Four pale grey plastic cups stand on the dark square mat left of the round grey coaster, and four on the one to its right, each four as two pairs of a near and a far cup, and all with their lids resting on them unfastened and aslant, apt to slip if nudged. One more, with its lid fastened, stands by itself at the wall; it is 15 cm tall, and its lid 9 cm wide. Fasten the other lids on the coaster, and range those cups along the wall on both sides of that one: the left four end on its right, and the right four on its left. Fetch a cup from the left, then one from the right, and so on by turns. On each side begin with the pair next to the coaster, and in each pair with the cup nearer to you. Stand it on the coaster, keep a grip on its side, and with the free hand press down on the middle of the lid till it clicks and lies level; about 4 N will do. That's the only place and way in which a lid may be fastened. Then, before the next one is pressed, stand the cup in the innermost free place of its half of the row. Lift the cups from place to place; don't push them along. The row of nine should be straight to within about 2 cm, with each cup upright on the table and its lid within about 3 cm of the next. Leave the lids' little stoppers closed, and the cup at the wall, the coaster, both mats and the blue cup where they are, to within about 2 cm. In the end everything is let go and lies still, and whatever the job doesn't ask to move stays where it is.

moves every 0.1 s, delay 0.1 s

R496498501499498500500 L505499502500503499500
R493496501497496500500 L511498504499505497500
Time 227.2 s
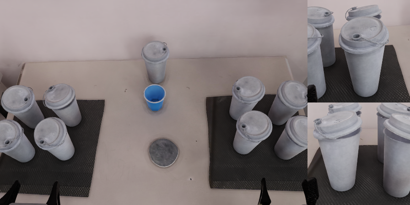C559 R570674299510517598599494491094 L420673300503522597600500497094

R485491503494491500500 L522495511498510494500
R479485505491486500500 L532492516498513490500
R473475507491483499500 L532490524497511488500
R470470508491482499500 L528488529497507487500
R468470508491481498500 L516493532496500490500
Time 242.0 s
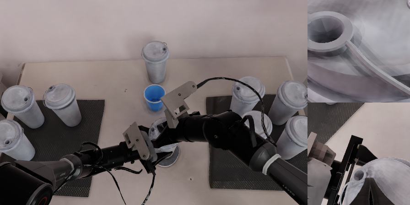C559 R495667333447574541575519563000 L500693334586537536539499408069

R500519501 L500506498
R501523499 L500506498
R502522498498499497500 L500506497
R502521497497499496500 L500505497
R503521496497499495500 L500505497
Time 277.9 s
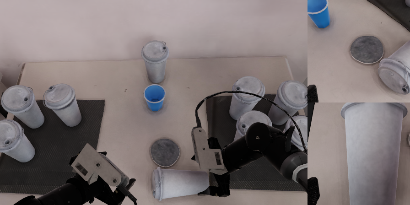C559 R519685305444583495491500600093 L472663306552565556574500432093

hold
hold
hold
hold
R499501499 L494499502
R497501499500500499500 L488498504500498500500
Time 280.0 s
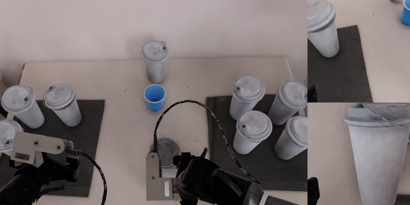C559 R507682296490597524498475597093 L437656315517564575598498480093

R495500508512500497500 L485497503499494501500
R496502509510499498500 L487498503499495502500
R497503510508497498500 L490500502499496502500
R497503510507497498500 L492501502499497501500
R496504511507496499500 L491501502
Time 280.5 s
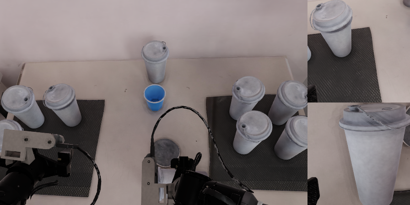C559 R506682296494595531501469595093 L432654316511564576599498487093

R496507512506496499500 L490500503
R496506512506496499500 L493500502
R496504511506496499500 L497501501
R497502511506496499500 L499502501
R497501511506496499500 L500502501
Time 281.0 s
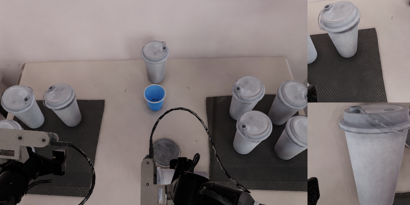C559 R506684296494595532500468595093 L430654317510564577599499489093

R497501511506496499500 L500502501
R497501511506496500500
R498501509505497500500
R499500506504498500500
R499500503
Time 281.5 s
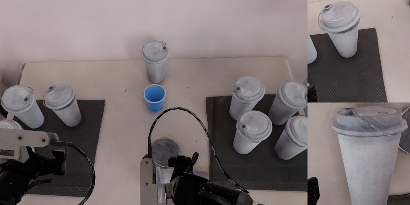C559 R505684298494593535497464593093 L430654317510564577599499488093

hold
hold
hold
hold
R499507501
R497515503500501500500
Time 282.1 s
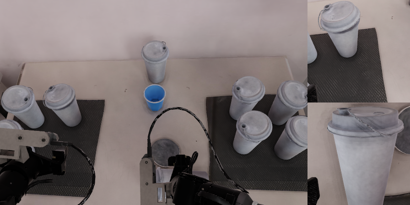C559 R505684299493593537497463593093 L430654317510564577599499489093

R496523506
R496527508500502500500
R497527509
R499523510
R500519510
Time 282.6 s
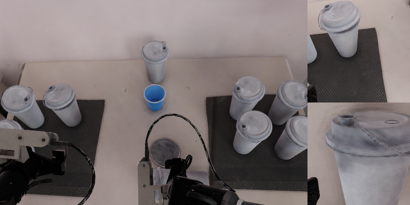C559 R504694301494593537497463593093 L430654317510564576599499489093

R500515509
R500510506
R501508505
R501507505
R501507505
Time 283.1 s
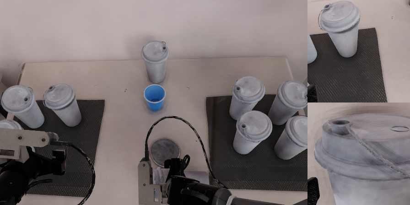C559 R503700303494593537497463593093 L430654317510564576599499489093

R501507505
R502507505
R502506504
R502503503
R502500502
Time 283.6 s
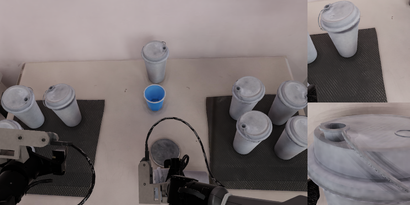C559 R503703304494593537497463593093 L430654317510564576599499489093

R502499502
R502499502
R502499501
hold
hold
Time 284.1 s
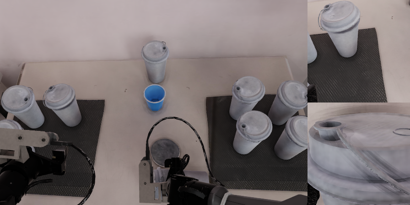C559 R503704305494593537497463593093 L430654317510564576599499489093

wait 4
R500498500500500500495
R500498500500500500495
R500498500500500500492
R500499500500501500492
R500499500500501500492
R500499500500500500492
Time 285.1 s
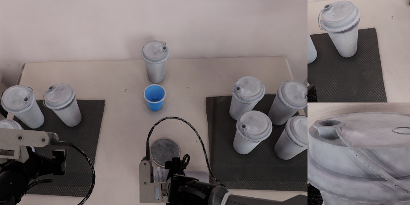C559 R503704305494593537498463593081 L430654317510564576599499489093

R500499500500500500492
R500499500500500500492
R499499500500500500492
R499499500500500500495
R499492501500500500495
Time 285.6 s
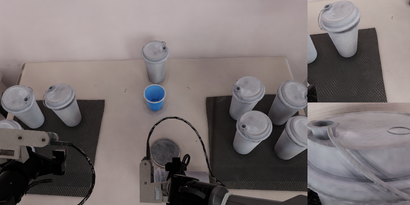C559 R504703305495593537498463593073 L430654317510564576599499489093

R499485501500500501506
R499478501
R500475500
R501481506500502503500
R502487511499505506500
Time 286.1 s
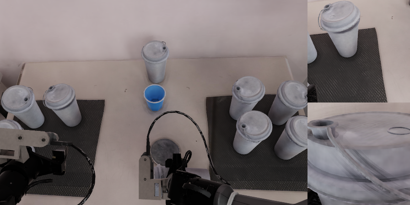C559 R504697305494593537500463593073 L430654317510564576599499489093

R502491521499509510500
R501492528500511514500
R499491534502512518500
R498490536503513519500
R498490537504513520500
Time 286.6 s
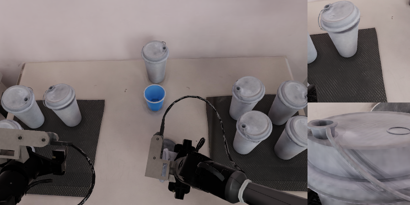C559 R506693315487592538520465592073 L430654317510564576599499489093

R498490538505513520500
R498488541506513521500
R498488542506513521500
R498488544507513521500
R497487546509513521500
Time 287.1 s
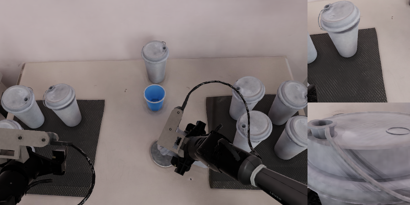C559 R509690330476585546546468583073 L430654317510564576599499489093

R496486549510513520500
R496484551511513521500
R494485538509509516500
R495483539511509516500
R496481544513510517500
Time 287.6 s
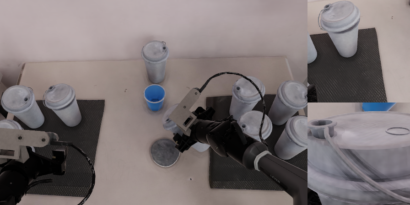C559 R512688345469577556565474571073 L430654317510564576599499489093

R495481539512508515500
R497479543513510516500
R499477547515511516500
R498477541514509514500
R500475544515510515500
